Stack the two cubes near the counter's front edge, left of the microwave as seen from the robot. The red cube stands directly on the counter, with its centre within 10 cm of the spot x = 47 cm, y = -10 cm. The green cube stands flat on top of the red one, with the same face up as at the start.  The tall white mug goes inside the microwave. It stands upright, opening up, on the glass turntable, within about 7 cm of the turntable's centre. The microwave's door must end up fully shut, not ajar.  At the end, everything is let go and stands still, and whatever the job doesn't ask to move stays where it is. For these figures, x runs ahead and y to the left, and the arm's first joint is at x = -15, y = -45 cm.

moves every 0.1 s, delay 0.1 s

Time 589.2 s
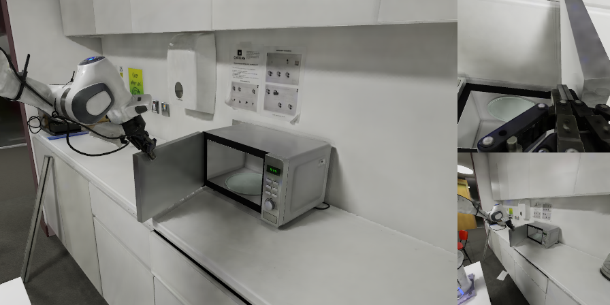C518 R437587491531588537422501563000e348514373

R451502519503490500500
R462502513503492500500
R473503507503495500500
R482502501503497501500
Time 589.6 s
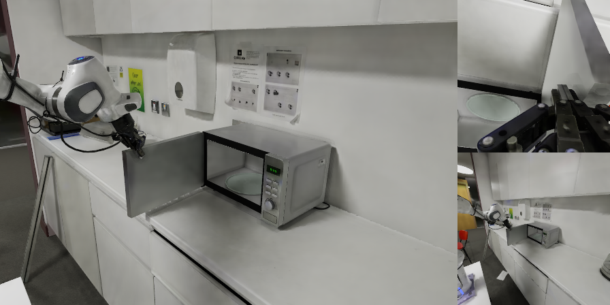C518 R427587497528588539417502556000e347514372

R488490498503498501500
R490477497503498501500
R491466496503498501500
R492458495
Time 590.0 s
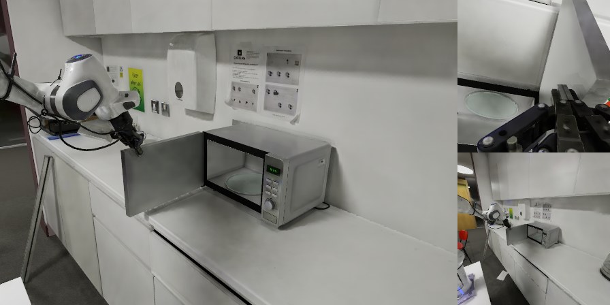C518 R426584497528587540417501556000e347514371

R491469496
R490482497501497501500
R489495499500497501500
R489501500500497501500
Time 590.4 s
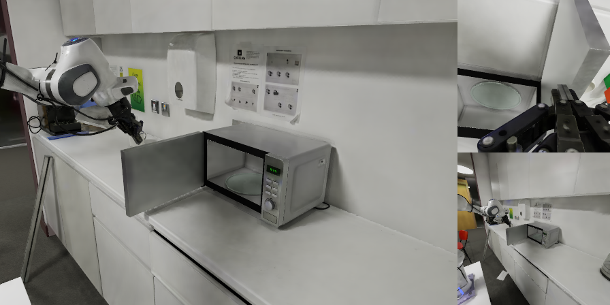C518 R427574496529586541418501557000e346514368

R490502500500497501500
R490502501500497501500
R491502500500497501500
R493501499
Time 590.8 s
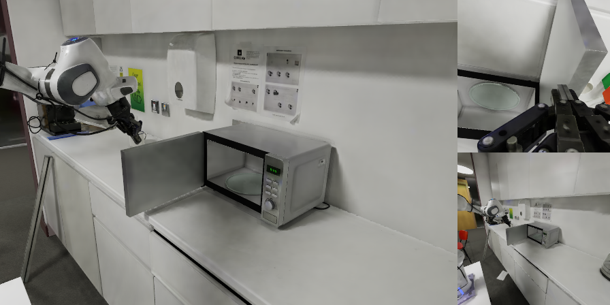C518 R425575496528587541417500556000e345514368

R496501498
R498501497
R499501497
R499501498
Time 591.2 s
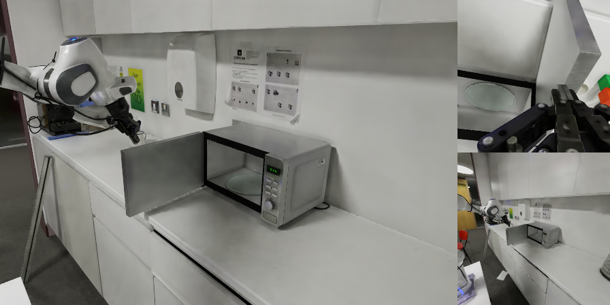C518 R424575496527587541416500555000e345515368

hold
hold
hold
hold
